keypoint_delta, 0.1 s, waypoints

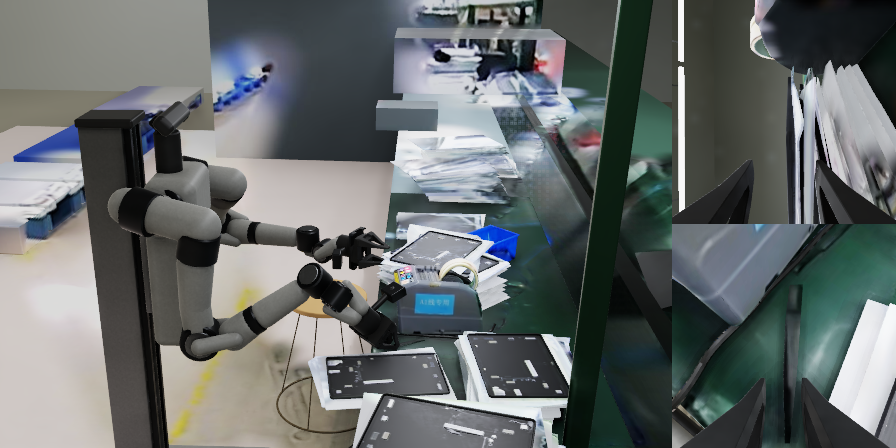R 126 848 1539, 58 72 38, 55 0 -84, 23. L 126 753 1831, 84 -1 -55, 2 100 1, 38. Base. Camera 861, 0 34 94, 100 0 0

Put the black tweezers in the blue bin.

R500502500503499495499498502 L466460506498477496500529497 B500500500
